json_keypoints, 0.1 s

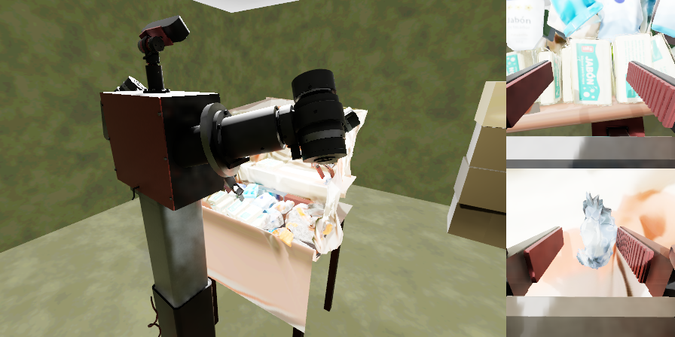R 696 -187 40, 39 -33 -86, -27 -93 23, 62. L 321 98 -13, 54 9 -84, -6 -99 -14, 81. Camera -430 -635 506, 72 60 -34, 64 -77 0
{"right": {"points": [649.2, -148.2, 143.6, 706.9, -149.3, 30.7, 684.6, -225.7, 49.7]}, "left": {"points": [256.7, 87.3, 87.6, 318.4, 48.0, -20.2, 324.3, 148.0, -5.7]}}

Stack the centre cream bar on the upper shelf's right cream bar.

{"right": {"points": [649.4, -148.1, 143.7, 707.0, -149.4, 30.7, 684.5, -225.6, 49.7]}, "left": {"points": [256.7, 87.3, 87.7, 318.3, 48.2, -20.1, 324.2, 147.7, -5.7]}}
